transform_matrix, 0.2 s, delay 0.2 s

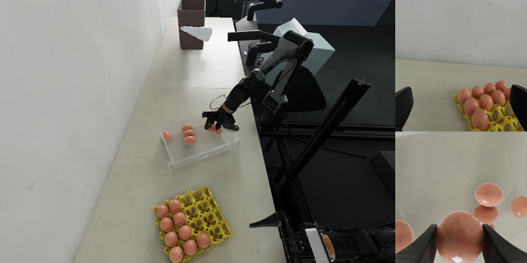R 294 -189 107, 46 0 -89, 86 24 45, 41. L 185 309 224, 99 8 -12, 9 -99 5, 98. Camera 330 399 736, 3 -66 -75, -100 -5 0
right matrix: -0.210 0.861 0.464 0.294 0.971 0.238 -0.002 -0.189 -0.113 0.450 -0.886 0.107; gripper: 0.041
left matrix: 0.119 0.088 0.989 0.185 0.063 -0.995 0.081 0.309 0.991 0.053 -0.124 0.224; gripper: 0.098

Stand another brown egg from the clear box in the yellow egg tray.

right matrix: -0.256 0.835 0.488 0.296 0.965 0.251 0.077 -0.153 -0.058 0.490 -0.870 0.111; gripper: 0.035
